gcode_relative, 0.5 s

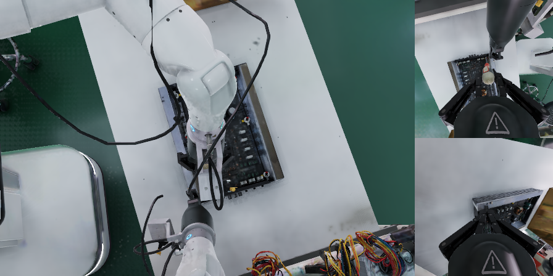R 351 -25 65, 1 42 -91, -15 90 41, 0. L 383 21 205, -4 -23 -97, -100 1 4, 28. Camera 371 -97 1354, 2 17 -99, 99 -12 0

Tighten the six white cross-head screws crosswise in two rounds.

T2 G91 G1 X-0.6 Y-1.3 Z0.4 A2.5 B-10.6 C-48.0 S0.0
